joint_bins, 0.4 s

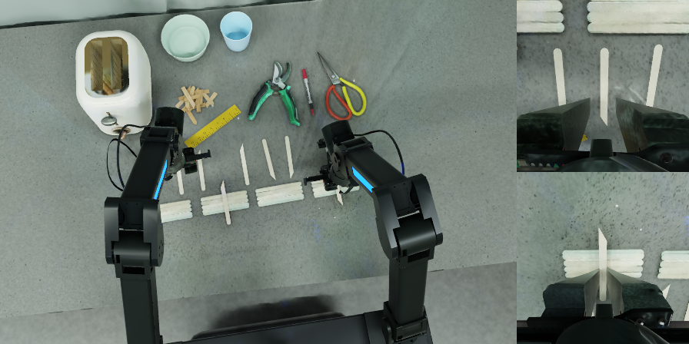R joints 8 122 68 -35 0 7, 344 -204 31, -2 0 -100, -2 100 0, 8. L joints -11 136 95 -47 0 -13, 429 171 39, 0 0 -100, -3 100 0, 28. Camera 105 26 1317, 22 -4 -97, -15 -99 0

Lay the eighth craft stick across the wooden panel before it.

128 131 126 133 128 128 0 129 132 128 132 128 129 99
